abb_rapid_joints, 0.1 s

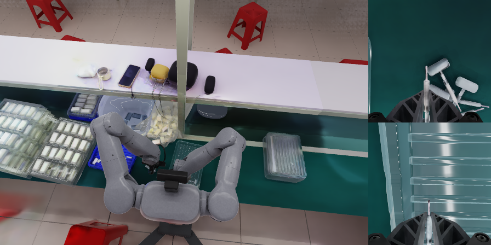R joints 2 -78 -49 -118 113 44 -33, 189 -57 22, -2 -11 -99, 99 -13 -1, 4. L joints -25 -68 70 -126 11 3 -29, 245 154 65, 0 0 -100, 2 100 0, 5. Camera -106 -47 1334, 48 3 -88, 10 -100 1
T_ROB_R: MoveAbsJ [1.6,-78.5,-48.8,-117.6,112.6,43.7,-33.3], vmax, fine, tool0;
T_ROB_R: g_MoveTo 4.4;
T_ROB_L: MoveAbsJ [-25.0,-68.1,69.6,-125.7,10.9,3.0,-28.9], vmax, fine, tool0;
T_ROB_L: g_MoveTo 4.6;

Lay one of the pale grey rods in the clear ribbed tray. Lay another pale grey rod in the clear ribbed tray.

T_ROB_R: MoveAbsJ [2.1,-79.0,-49.2,-117.5,112.6,43.4,-33.1], vmax, fine, tool0;
T_ROB_R: g_MoveTo 0.0;
T_ROB_L: g_MoveTo 0.0;
